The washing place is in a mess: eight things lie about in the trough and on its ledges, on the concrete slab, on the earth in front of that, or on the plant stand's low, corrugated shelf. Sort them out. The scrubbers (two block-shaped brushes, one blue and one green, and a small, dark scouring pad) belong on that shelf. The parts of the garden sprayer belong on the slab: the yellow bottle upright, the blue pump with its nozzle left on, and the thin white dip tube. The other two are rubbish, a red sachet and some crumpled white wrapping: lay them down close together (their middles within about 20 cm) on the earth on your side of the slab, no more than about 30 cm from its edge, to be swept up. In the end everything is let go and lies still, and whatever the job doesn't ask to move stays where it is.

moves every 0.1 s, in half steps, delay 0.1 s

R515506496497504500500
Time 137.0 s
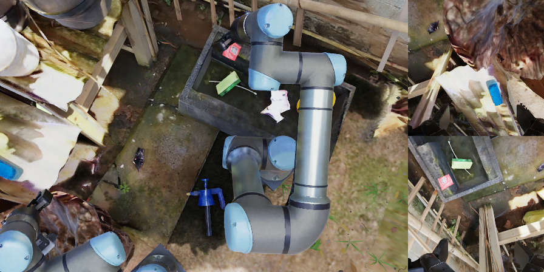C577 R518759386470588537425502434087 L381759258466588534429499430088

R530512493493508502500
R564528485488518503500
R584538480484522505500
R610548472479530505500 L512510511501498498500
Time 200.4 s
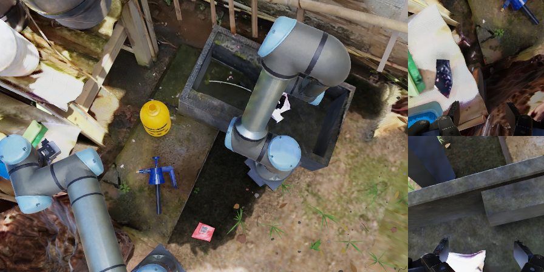C577 R574897375484593466419508558086 L370805284484598491568504427064

R610572564522500514500
R602570558520500513500
R575554543516500509500
R555542531511500506500
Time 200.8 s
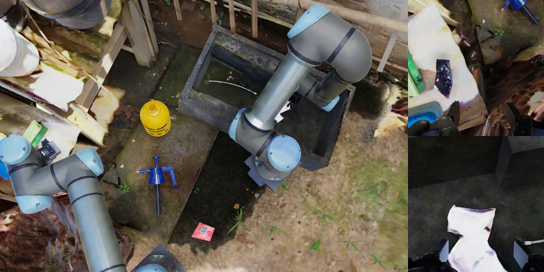C577 R593910386477595478419494558086 L370805284484598491568504427064

R526520515506500502500
R511508506
hold
hold
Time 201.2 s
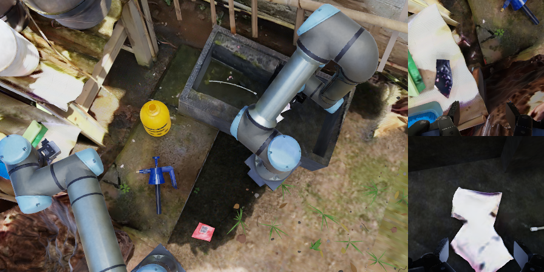C577 R596912388476595480419492558086 L370805284484598491568504427064

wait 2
R498514496
R496530492
R486568482
R481594476
R474608471
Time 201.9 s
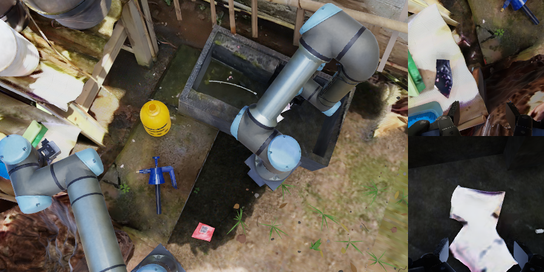C577 R594922386476595481419492558086 L370805284484598491568504427064

R475602477
R480576483
R486552489
R494522495
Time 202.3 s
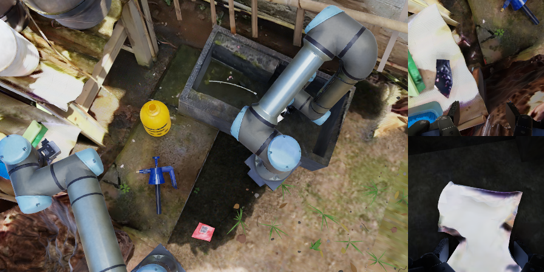C577 R591937382476595481419492558086 L370805284484598491568504427064

R497510498
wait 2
R500504500
R500506500
R500506500
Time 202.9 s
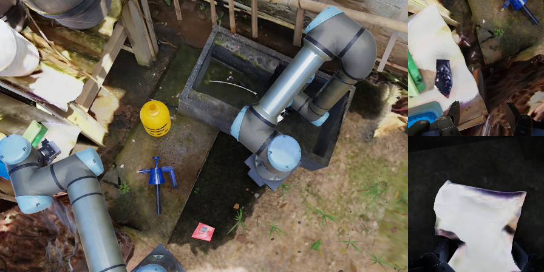C577 R590939382476595480419492558086 L370805284484598491568504427064

R500506500
R500506500
R500506500
R500500500
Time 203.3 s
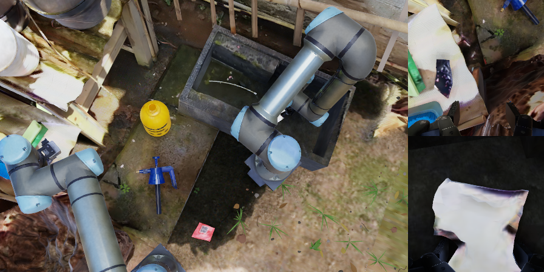C577 R590939382476595480419492558086 L370805284484598491568504427064

hold
hold
hold
hold
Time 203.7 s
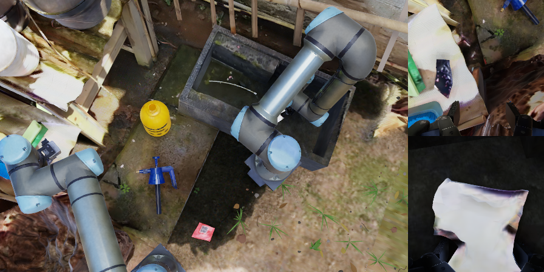C577 R590939382476595480419492558086 L370805284484598491568504427064

R500494500
R500490500
R500490500500500500493
R500494500500500500493
R500496500500500500486
R500496500500500500492
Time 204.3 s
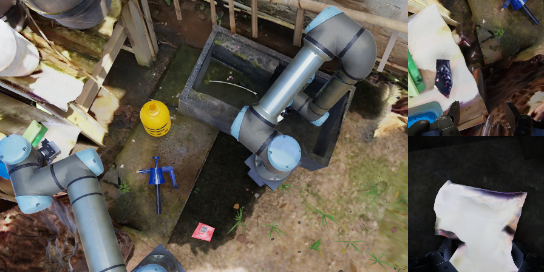C577 R590938382476595480419492558079 L370805284484598491568504427064

R500498500500500500460
R500498500500500500460
R500498500500500500460
hold
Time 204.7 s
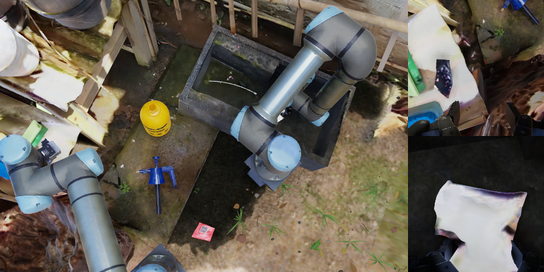C577 R590938382476595480419492558078 L370805284484598491568504427064

R500490500
R500482500
R500464500
R500452500
R500452500
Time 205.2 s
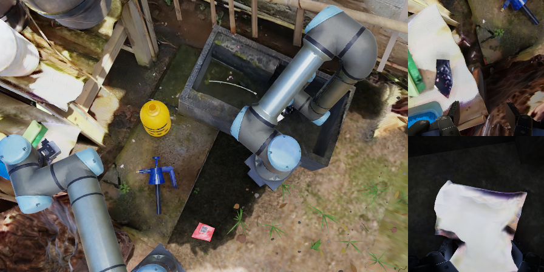C577 R590933382476595480419492558078 L370805284484598491568504427064

R500462500
R500480500
R500490500
hold
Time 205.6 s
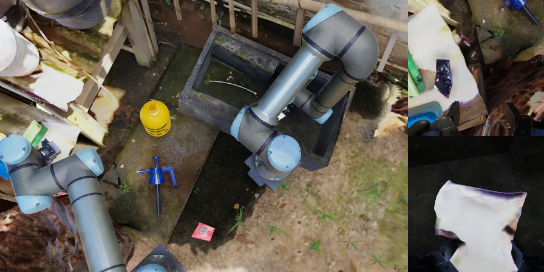C577 R590928382476595480419492558078 L370805284484598491568504427064

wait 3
R497482500498496499490
R494462501500492497490
R490424500496482495490
R484400498495476494490
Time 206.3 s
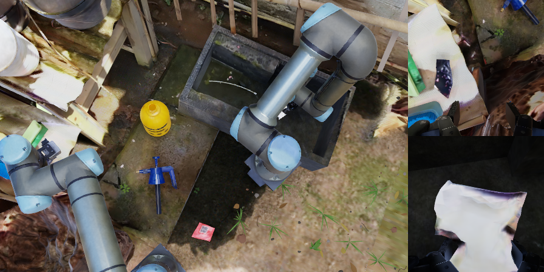C577 R589922382478595479416493554078 L370805284484598491568504427064

R472374494493470490490
R460368490493466490490
R444368481491464488490
R433376476491462488490
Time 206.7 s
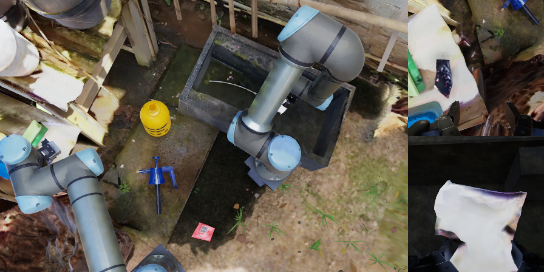C577 R582898380489595470407501535078 L370805284484598491568504427064

R415394464491464488490
R403408456491464488490
R390436443491466488490
R385452437494466488490
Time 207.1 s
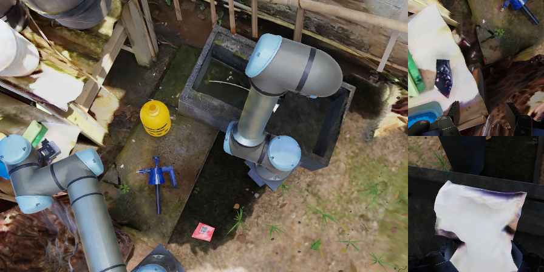C577 R565880372504593464401509513078 L370805284484598491568504427064

R381472432496468489490
R384478429497468490490
R386492423496468492490
R388498417496468492490
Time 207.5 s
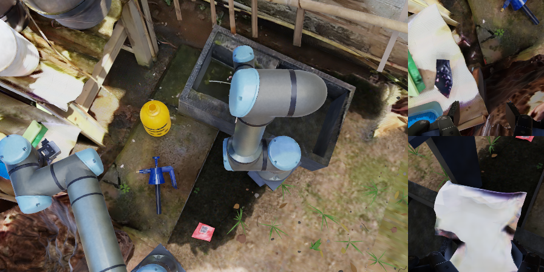C577 R543876359517592464402516492078 L370805284484598491568504427064

R391510412496468495490
R396516408498468496490
R404528404498466499490
R412534397498464499490
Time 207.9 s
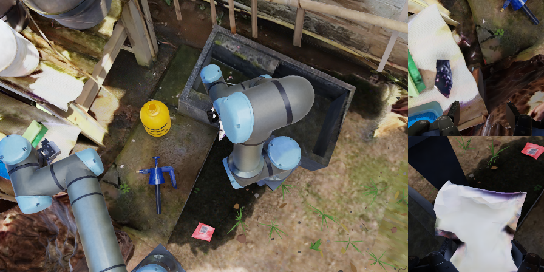C577 R524879342527590467406518471078 L370805284484598491568504427064

R421544392499462502490
R428548389499462502490
R440556386499462502490
R450560383499460502490
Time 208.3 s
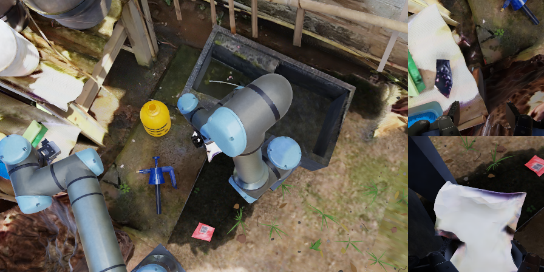C577 R510887322534590474415517449078 L370805284484598491568504427064

R464568381499458504490
R472570380498456506490
R488576379495454506490
R499578377494454508490
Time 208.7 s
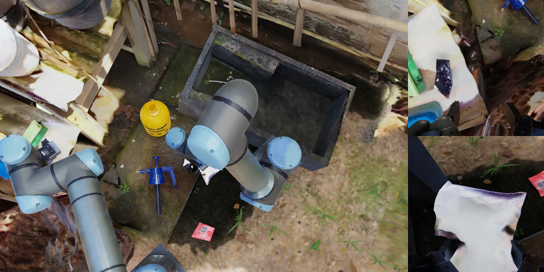C577 R505900300537591483432514428078 L370805284484598491568504427064

R513584382493452510490
R520586385493452510490
R529592390493452510490
R531596394493454510490
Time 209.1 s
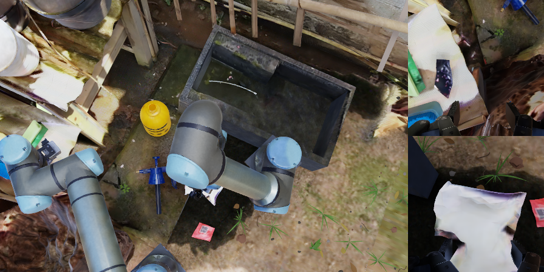C577 R508915279535593490457506410078 L370805284484598491568504427064

R534606403493456510490
R533614412493458510490
R523614442497472508490
R515608466496484505490
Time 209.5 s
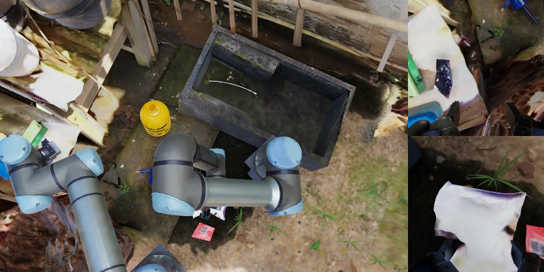C577 R513935263531595495481501402078 L370805284484598491568504427064

R506580489
R504556495
R500534500
R500528500
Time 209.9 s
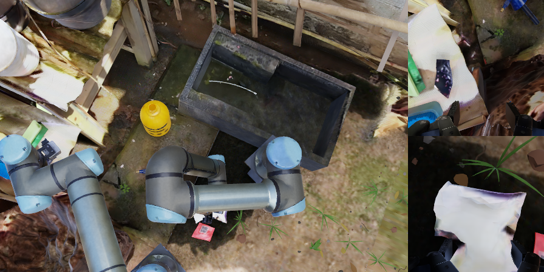C577 R514947262530595494483500401078 L370805284484598491568504427064

R500516500
R500506500
hold
hold
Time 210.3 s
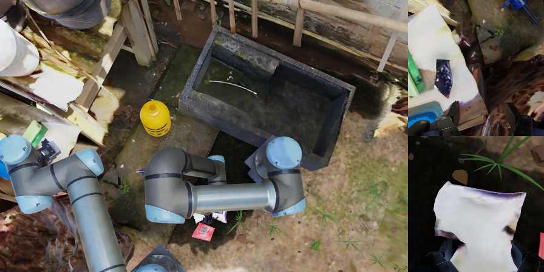C577 R514949262530595494483500401077 L370805284484598491568504427064

R500502500502500501514
R500502500502500501510
R502502501500500500510
R502500501501500498507
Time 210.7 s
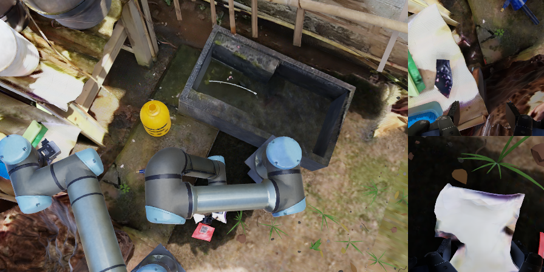C577 R514949261530595495483500401087 L370805284484598491568504427064

hold
hold
hold
hold
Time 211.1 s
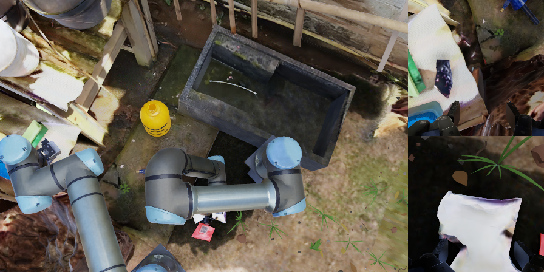C577 R514949262531595495483501401087 L370805284484598491568504427064

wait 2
R497484500
R494468501
R491430506
R486404509
R479386545497498498500
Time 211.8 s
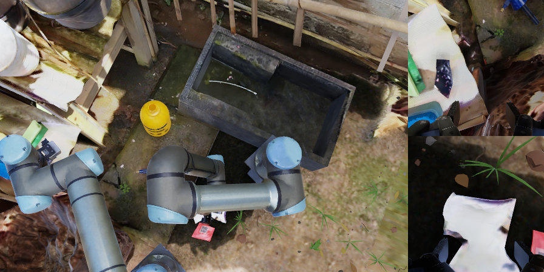C577 R512938262531595495483501401087 L370805284484598491568504427064

R474388575498498496500
R476400609498500493500
R476410617500500493500
R481422626498500493500
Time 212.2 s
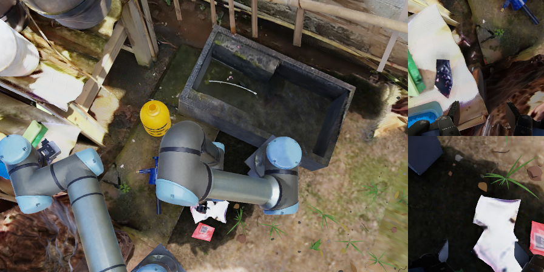C577 R508919279534594494484500401087 L370805284484598491568504427064

R482424629499498494500
R490428632498498496491
R491430633500498497491
R500432634498498499485
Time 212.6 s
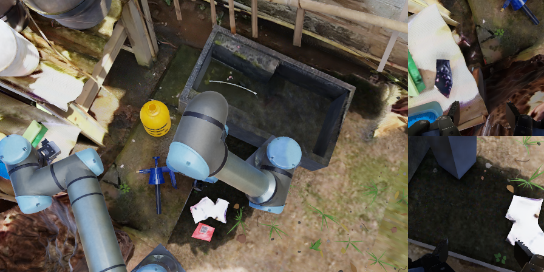C577 R505905303537593494485500401078 L370805284484598491568504427064

R504434635499498502493
R512436636499498504486
R514440635500500507492
R523446637500498510486
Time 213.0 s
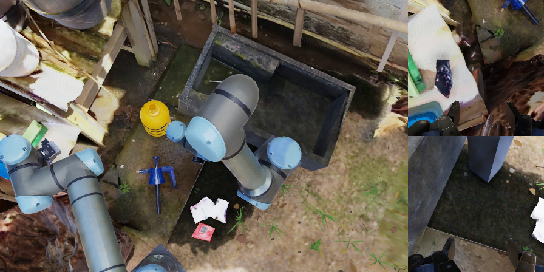C577 R506894328535594494486499401064 L370805284484598491568504427064

R528450637500498510493
R534460639500498513486
R535466641500498513492
R538480643500498517486
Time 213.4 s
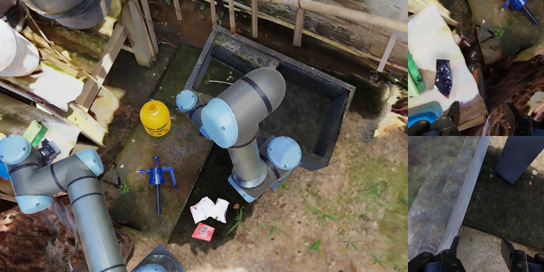C577 R512886354527596495487498401050 L370805284484598491568504427064

R538486643501498518493
R541502643501498518486
R542512641501498518493
R539534639502498521487
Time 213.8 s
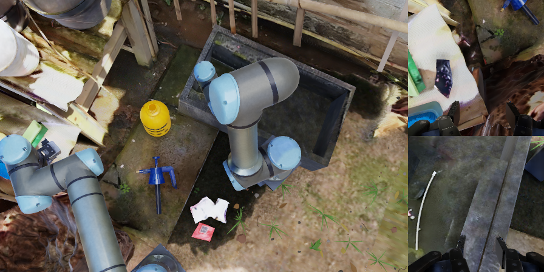C577 R519885380516599496489498401036 L370805284484598491568504427064

R537548635503500522494
R528576623505500521494
R524592615505502521500
R515602594506502519500
